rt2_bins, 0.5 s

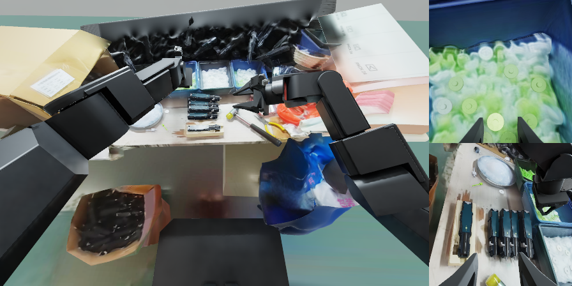R 585 -43 156, 22 87 -43, 90 -2 43, 36. L 792 160 44, 55 -1 -83, -2 -100 0, 28. Base. Camera 219 24 528, 50 0 -87, 0 -100 0

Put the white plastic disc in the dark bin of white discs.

0 128 128 128 128 128 128 162 112 137 166 138 149 63 179 128 128 128
